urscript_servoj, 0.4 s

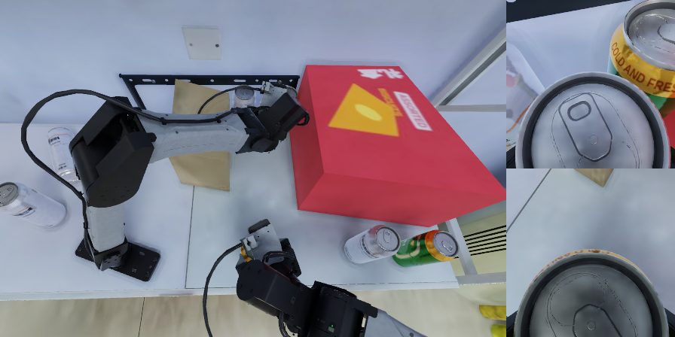R joints 84 70 45 -30 24 29, 101 -12 128, 46 47 -75, 73 -68 2, 67. L joints -39 114 82 -18 -38 -34, 454 74 128, 79 15 -60, 17 -98 -3, 67. Camera 7 0 693, 44 9 -89, 32 -95 6
servoj([1.4679, 1.2280, 0.7803, -0.5221, 0.4207, 0.5056]) # right
rq_move(82) # right
servoj([-0.6879, 1.9873, 1.4359, -0.3111, -0.6686, -0.5848]) # left
rq_move(82) # left

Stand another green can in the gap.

servoj([1.4567, 1.2199, 0.7841, -0.4914, 0.4044, 0.4929]) # right
rq_move(189) # right
servoj([-0.6990, 1.9917, 1.4201, -0.4136, -0.6798, -0.6062]) # left
rq_move(42) # left
